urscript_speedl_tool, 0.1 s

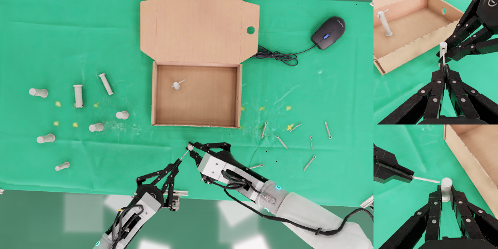R 0 841 -97, -66 68 33, 45 0 89, 13. L -38 811 -138, 58 45 68, 76 0 -65, 2. Camera 871, -1 100 -4, 100 1 0

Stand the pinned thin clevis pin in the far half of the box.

speedl(in_tool([0.000, 0.000, 0.000, 0.00, 0.00, 0.00]), a=5) # right
rq_move(255) # right
speedl(in_tool([0.007, 0.002, 0.010, 0.00, 0.00, 0.00]), a=5) # left
rq_move(255) # left
